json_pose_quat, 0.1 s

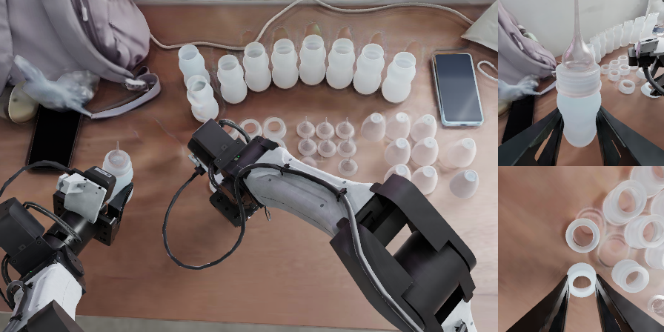R 304 122 22, 17 18 -97, 75 -66 1, 37. L 293 322 115, 88 -29 -38, -38 -90 -20, 45. Camera 3 9 839, 41 12 -91, 7 -99 -10
{"right": {"position": [0.304, 0.122, 0.022], "rotation": [0.047, -0.903, -0.411, -0.117], "gripper": 0.037}, "left": {"position": [0.293, 0.322, 0.115], "rotation": [0.025, 0.801, -0.221, 0.556], "gripper": 0.045}}

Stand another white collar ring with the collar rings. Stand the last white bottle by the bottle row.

{"right": {"position": [0.303, 0.122, 0.023], "rotation": [0.046, -0.902, -0.413, -0.117], "gripper": 0.000}, "left": {"position": [0.293, 0.322, 0.116], "rotation": [0.025, 0.799, -0.223, 0.558], "gripper": 0.000}}
